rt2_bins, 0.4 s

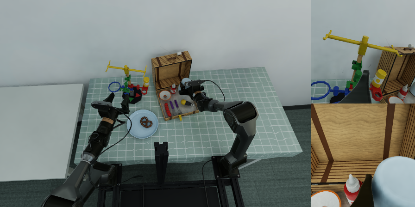R 452 -152 126, 92 22 -33, 21 -98 -8, 61. L 288 200 293, 94 -33 -3, -31 -93 21, 70. Camera -155 49 981, 50 -1 -87, -7 -100 -2

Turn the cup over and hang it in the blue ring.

0 110 130 150 180 144 113 203 152 118 149 70 123 124 18
